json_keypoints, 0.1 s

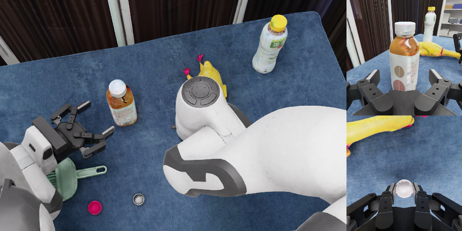R 455 -93 56, 0 0 -100, -100 1 0, 30. L 556 125 103, 55 -79 -26, -82 -57 1, 85. Camera 153 3 1038, 37 -6 -93, -15 -99 0
{"right": {"points": [455.7, -93.1, 175.9, 479.9, -93.4, 55.8, 430.4, -92.9, 56.0]}, "left": {"points": [489.5, 220.3, 134.5, 513.0, 95.3, 103.4, 598.8, 155.6, 102.5]}}

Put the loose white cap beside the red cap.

{"right": {"points": [442.4, -66.6, 179.0, 452.1, -67.5, 59.0, 431.7, -66.4, 59.1]}, "left": {"points": [489.6, 220.6, 134.3, 513.1, 95.5, 103.5, 598.9, 155.9, 102.6]}}
